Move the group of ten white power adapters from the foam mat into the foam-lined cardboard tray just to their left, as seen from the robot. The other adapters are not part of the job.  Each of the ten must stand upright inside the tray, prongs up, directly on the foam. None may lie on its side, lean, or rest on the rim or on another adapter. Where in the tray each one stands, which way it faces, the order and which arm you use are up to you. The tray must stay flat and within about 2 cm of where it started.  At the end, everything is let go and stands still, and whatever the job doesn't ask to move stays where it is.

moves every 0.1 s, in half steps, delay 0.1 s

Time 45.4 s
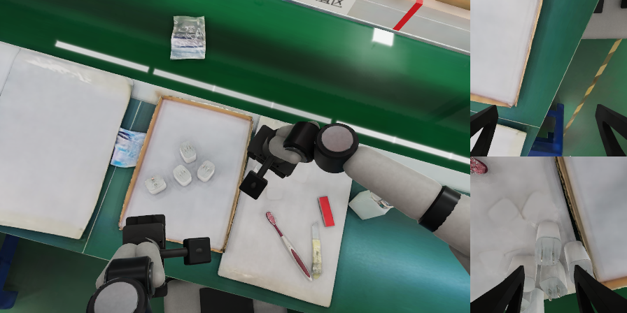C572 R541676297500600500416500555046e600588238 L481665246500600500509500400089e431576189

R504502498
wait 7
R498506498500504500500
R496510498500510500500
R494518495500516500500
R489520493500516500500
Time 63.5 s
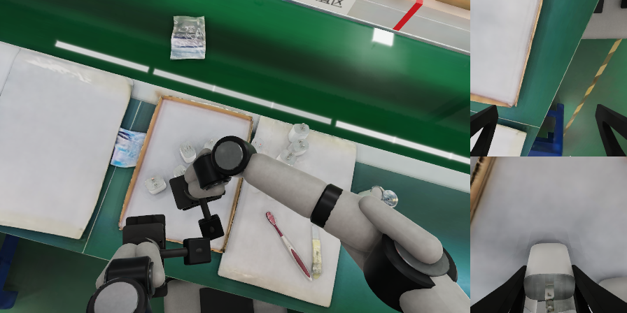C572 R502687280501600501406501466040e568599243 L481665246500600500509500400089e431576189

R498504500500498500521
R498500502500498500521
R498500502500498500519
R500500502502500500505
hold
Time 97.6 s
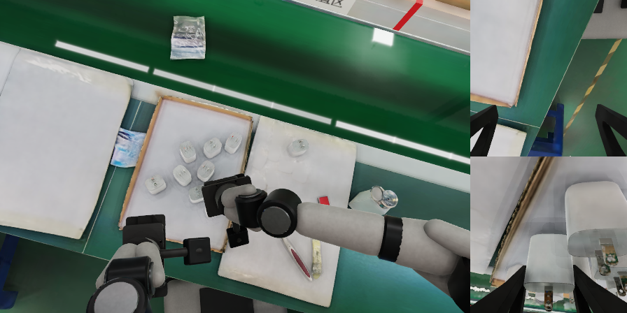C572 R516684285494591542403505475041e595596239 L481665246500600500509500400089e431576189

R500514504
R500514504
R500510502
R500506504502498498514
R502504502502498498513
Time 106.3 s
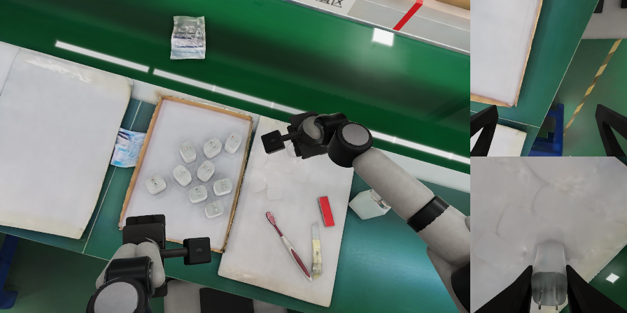C572 R563688311499600499473501596030e603604236 L481665246500600500509500400089e431576189

R496448498500496498490
R484432496500494498490
R459438490502492498490
R445452485500492498490
R438474480498492498490
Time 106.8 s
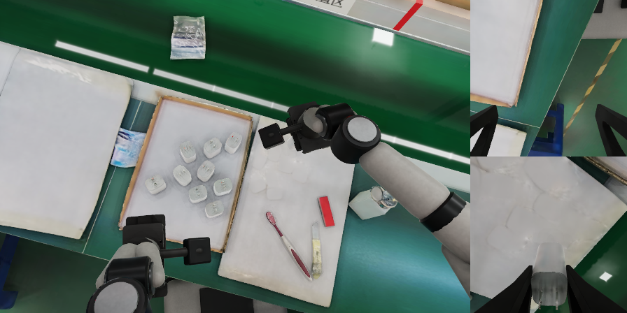C572 R558675310500600501470499595030e604598236 L481665246500600500509500400089e431576189

R432488479500494500490
R430496479502492500490
R431500481500492498490
R435498484500492498490
R433496485502492498490
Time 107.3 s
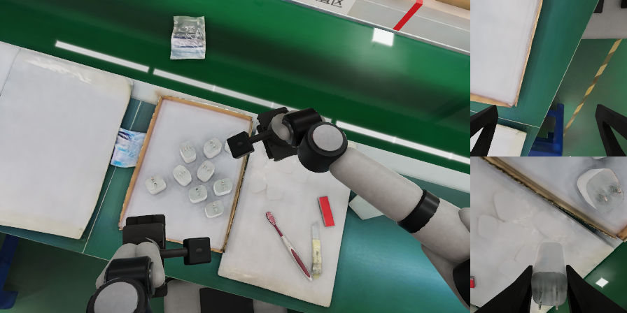C572 R540672304499600499465500594030e598598238 L481665246500600500509500400089e431576189

R439504486502494496490
R441508486502494496490e457498512
R447516487502494498490e459500510
R453520491
R463530492502496498490
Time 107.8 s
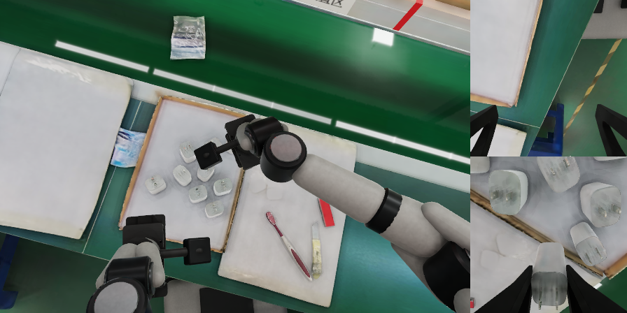C572 R526674300500600499460501592030e590599241 L481665246500600500509500400089e431576189

R471536491
R486528495
R494524501502496498490
R497526506
R496528502
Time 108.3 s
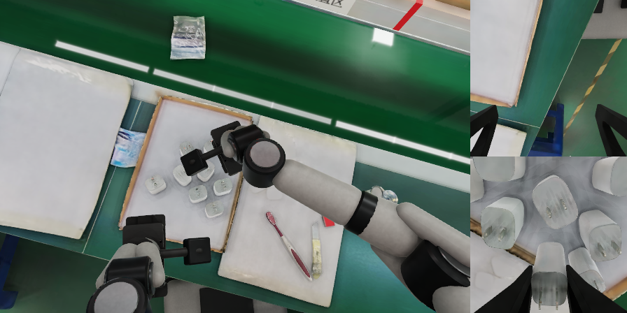C572 R520680299500600499459501591030e584603242 L481665246500600500509500400089e431576189

R496522500
R500516504
R502516504
R504516504502496498490
R504514504
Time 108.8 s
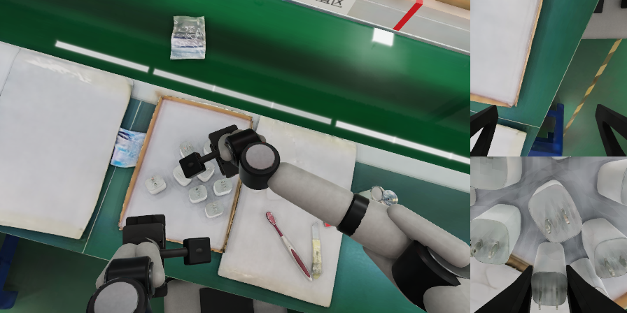C572 R519684298500600499459501591030e582605241 L481665246500600500509500400089e431576189

R504514504
R502514504
R502510504502498498514
R502506504502498498514
R502504504502498498513
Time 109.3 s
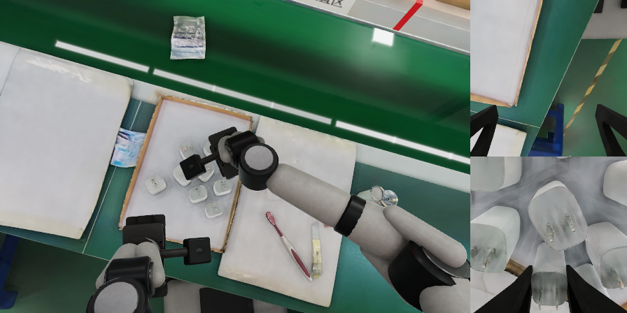C572 R519687298500600499458501591035e581606241 L481665246500600500509500400089e431576189

R504504502
R504504502
R504504502
R504504502
R504504502
R504504502
R504502504
R504500502
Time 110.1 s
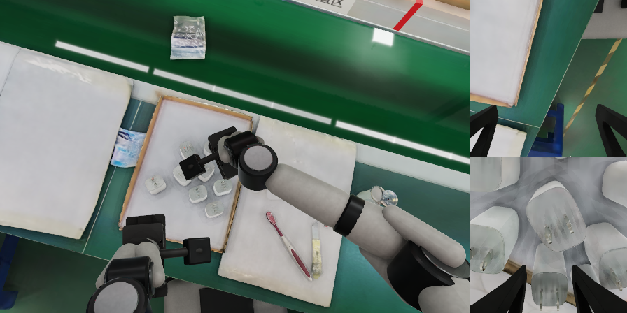C572 R519687298500600499458501591042e581606241 L481665246500600500509500400089e431576189

hold
hold
R504486502
R508470505
R508446505
R508430501
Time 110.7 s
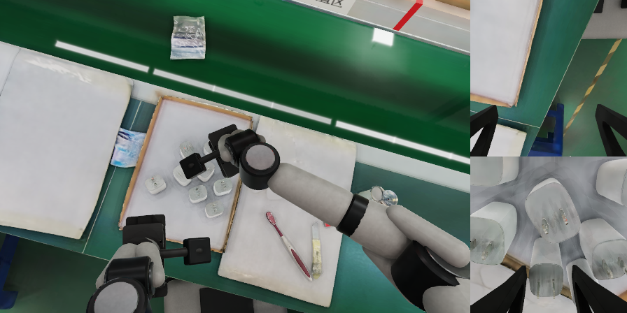C572 R519683299500600501457499590042e583605241 L481665246500600500509500400089e431576189

R514424497
R525428494
R539452492
R543474490
R533492489
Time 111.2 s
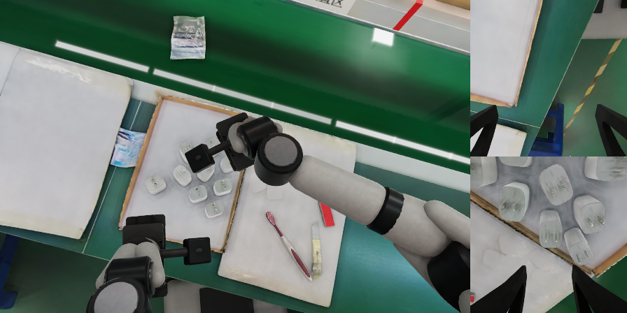C572 R523668299499600502456498590042e590596241 L481665246500600500509500400089e431576189

R529500489
R523500488e518480496
R523500488e517478496
R517498496
R512496497
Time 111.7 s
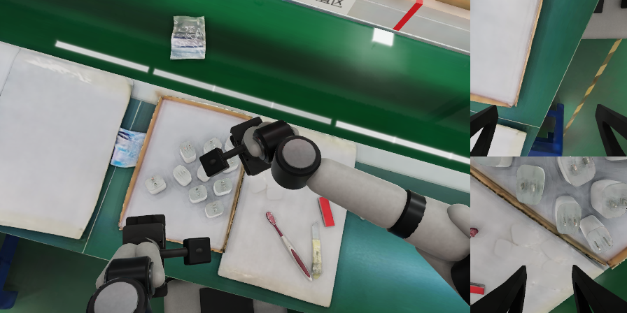C572 R530668297501600500457500590042e595593240 L481665246500600500509500400089e431576189

R509498493
R511500491
R511502493
R511502493
R511500491
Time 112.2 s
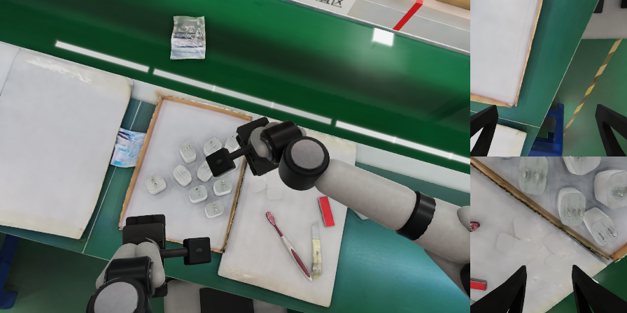C572 R532667296501600500458500591042e597592239 L481665246500600500509500400089e431576189

R507500493
R503502494
R498500496
R498500496
R498500496
R498500496
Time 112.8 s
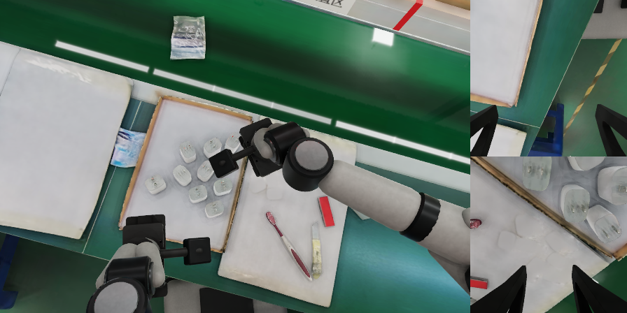C572 R534667296501600500458500591042e598592239 L481665246500600500509500400089e431576189

R500502496
hold
hold
hold
hold
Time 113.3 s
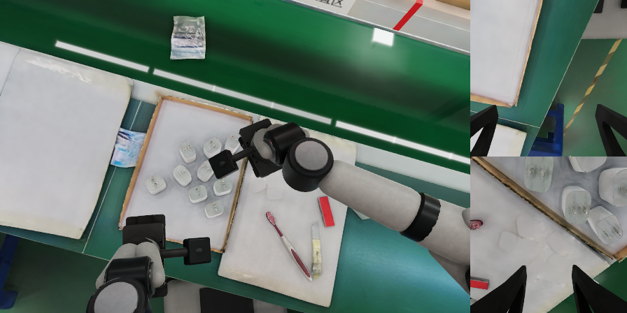C572 R533667296501600500458500591042e598592239 L481665246500600500509500400089e431576189

hold
hold
hold
hold
hold
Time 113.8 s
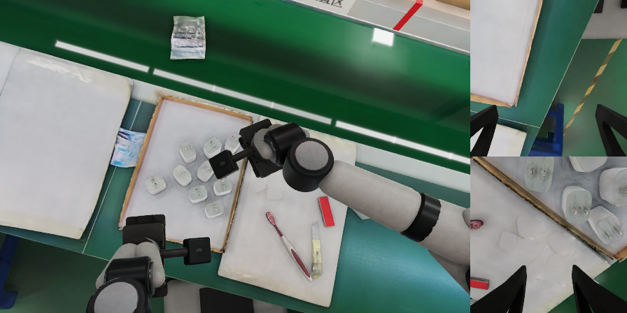C572 R534667295500600500457500591042e598592239 L481665246500600500509500400089e431576189

hold
hold
hold
hold
hold
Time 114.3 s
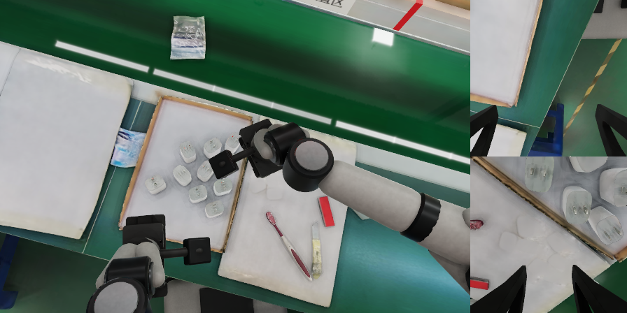C572 R534667295500600500457500591042e598592239 L481665246500600500509500400089e431576189

done
